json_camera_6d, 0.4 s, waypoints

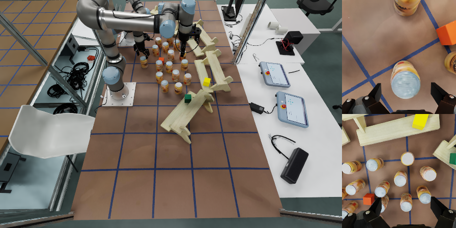R 76 -436 1047, -5 41 91, -5 91 -41, 88. L -252 -509 1333, 1 49 87, 87 43 -25, 88. Camera 1005, -1 -49 -87
{"right": {"position": [0.076, -0.436, 1.047], "rotation": [0.998, 0.064, 0.021, -0.050, 0.909, -0.413], "gripper": 0.088}, "left": {"position": [-0.252, -0.509, 1.333], "rotation": [0.494, -0.759, 0.424, 0.869, 0.428, -0.247], "gripper": 0.088}}

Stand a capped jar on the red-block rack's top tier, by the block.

{"right": {"position": [0.076, -0.436, 1.047], "rotation": [0.998, 0.064, 0.021, -0.050, 0.909, -0.413], "gripper": 0.088}, "left": {"position": [-0.251, -0.487, 1.371], "rotation": [0.494, -0.759, 0.423, 0.869, 0.428, -0.247], "gripper": 0.088}}
